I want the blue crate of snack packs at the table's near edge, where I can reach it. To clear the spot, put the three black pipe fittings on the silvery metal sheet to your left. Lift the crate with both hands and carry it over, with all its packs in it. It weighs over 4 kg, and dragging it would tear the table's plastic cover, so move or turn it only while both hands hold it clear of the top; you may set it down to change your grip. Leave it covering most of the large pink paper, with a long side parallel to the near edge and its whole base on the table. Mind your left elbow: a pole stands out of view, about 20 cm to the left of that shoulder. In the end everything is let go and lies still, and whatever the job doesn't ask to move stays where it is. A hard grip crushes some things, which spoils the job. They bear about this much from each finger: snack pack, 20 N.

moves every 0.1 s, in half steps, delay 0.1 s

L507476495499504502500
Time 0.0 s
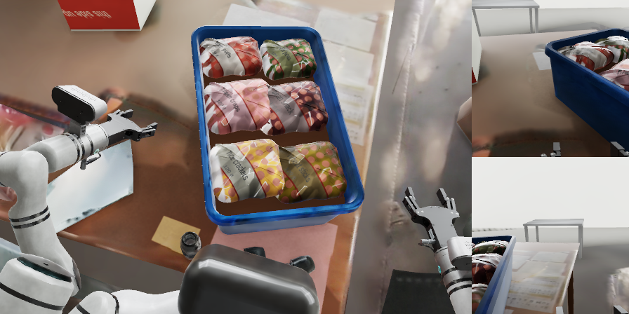C563 R608690333500528596600504499064e567680223 L455691375543560568585497448065e428677283

L515452492496506502500
L544450477492520509500
L569464459487530515500
L591478446483538520500
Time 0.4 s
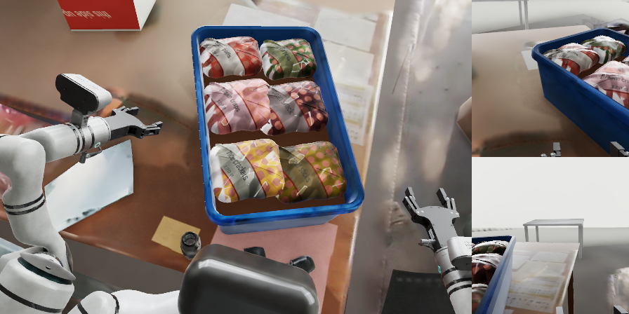C563 R608690333500528596600504499064e567680223 L461684371547565560581496441065e424673291

L599490443483544523500
L591498434482546524500e503444576
L581500427482546527500e505438571
L555500418487546531500
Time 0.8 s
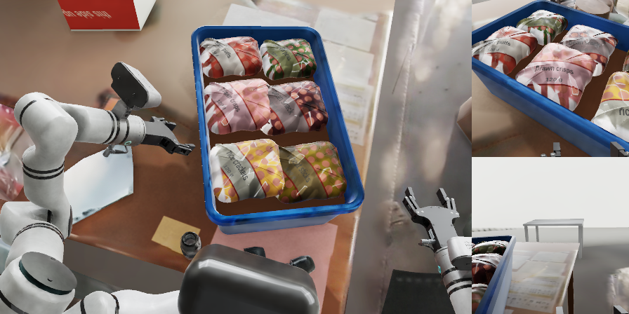C563 R608690333500528596600504499064e567680223 L481683358550580534559497420065e425663307

L541498409488546529500
L516500398491544529500e512450542
L500502389492544530500e503452534
L479508390495544530500
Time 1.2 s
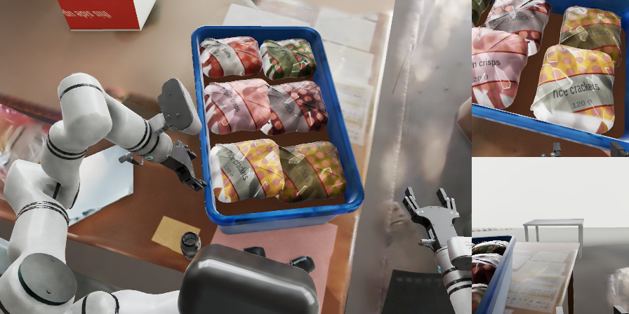C563 R608690333500528596600504499064e567680223 L488684337539591511531498405065e429652317

L475510391496544529500
L476530405499536526500e501474514
L480544422503530521500
L488552453501518511500
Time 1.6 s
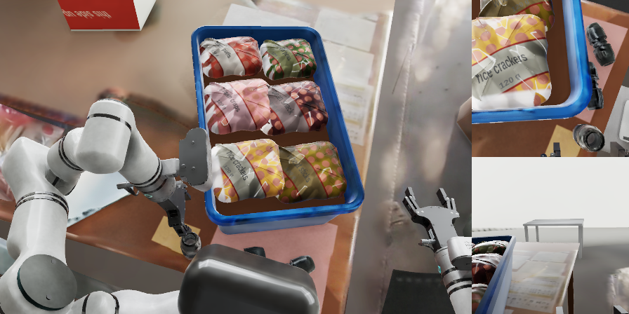C563 R608690333500528596600504499064e567680223 L483689316521598501504500400065e430647321

L497556479499510504500e475516483
L498534493e471502491
L496508502
hold
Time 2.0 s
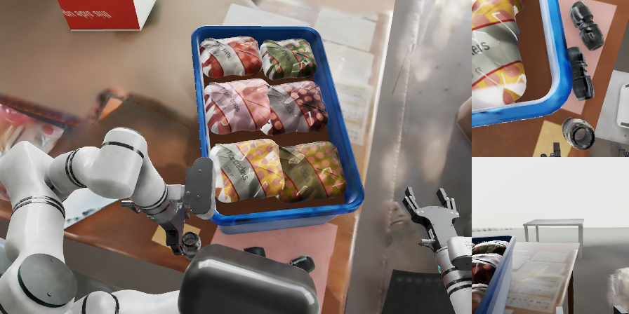C563 R608690333500528596600504499064e567680223 L482697311518598499497500400065e428649319

hold
hold
L503524497500502503500
L507546492500504506500
L509560489e488510490
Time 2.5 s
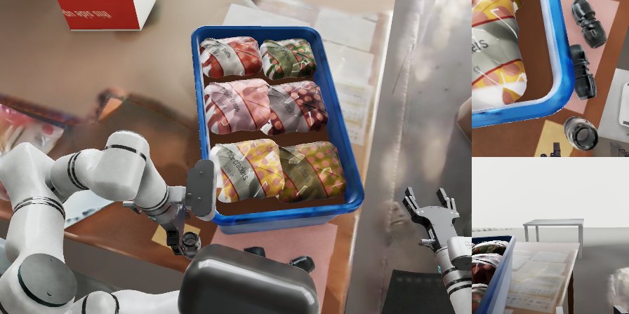C563 R608690333500528596600504499064e567680223 L482700311516599500496500400065e427650318

L511564494499502502500e478508486
L506554502502500501494
L506542500500500500494
L505524497498500499468
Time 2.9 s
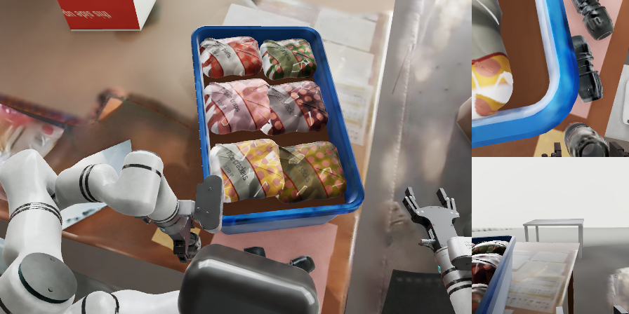C563 R608690333500528596600504499064e567680223 L484712310515599500494501400061e425653315

L501512498500498500471
L501506498500500500482
L500504500499500502486e497494503
L500504500499498502486e497492503
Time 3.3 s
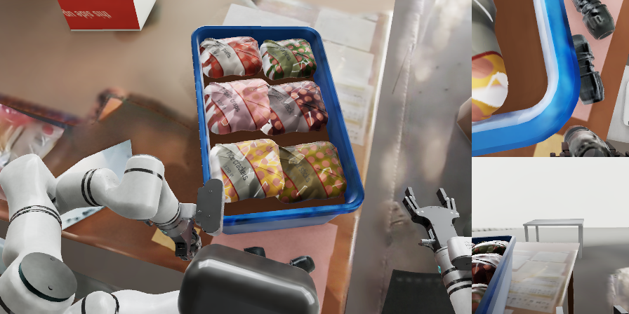C563 R608690333500528596600504499064e567680223 L484714310515599499494500400045e425654314

L499504502500498500486
L497504500
L497504500
hold
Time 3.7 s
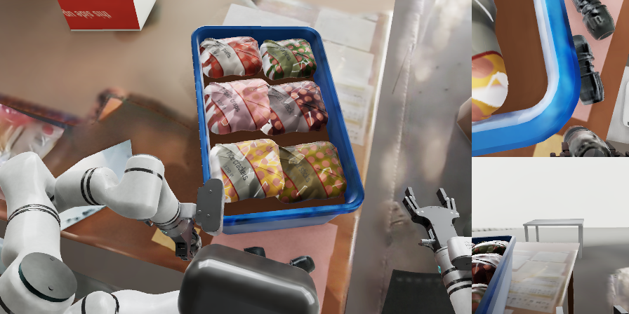C563 R608690333500528596600504499064e567680223 L484714310515599499495500400045e424653315

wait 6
L496482505
L493458508
L483442533500504503490
L470440550499508504490
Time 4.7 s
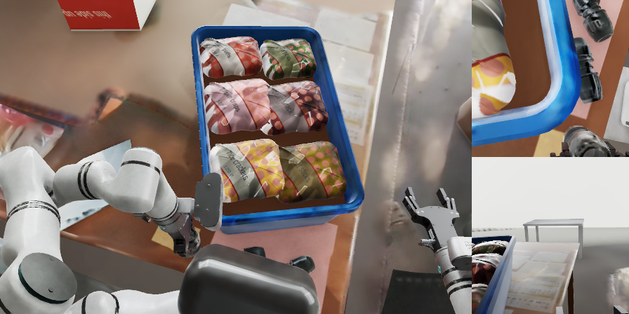C563 R608690333500528596600504499064e567680223 L483709311515599499494499400045e424650317

L455444577500506506490e460426519
L445450592500508506490e454426511
L434460601500506503490
L428470599499508502490
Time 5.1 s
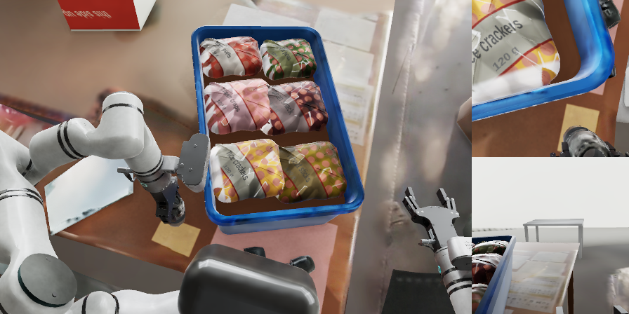C563 R608690333500528596600504499064e567680223 L474698327512599497486499401045e418637320

L420486592497508500490
L417496590496508499490
L413508586496508499490
L413514586498508499490
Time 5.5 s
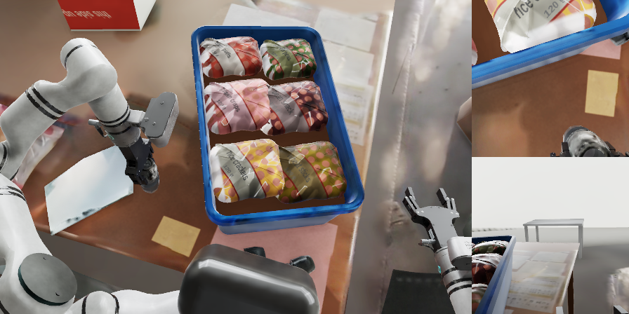C563 R608690333500528596600504499064e567680223 L458696347512599494477496403045e412631318

L412526578501510498490
L413532573504510498490
L428540559504508498490
L443544548504506498490
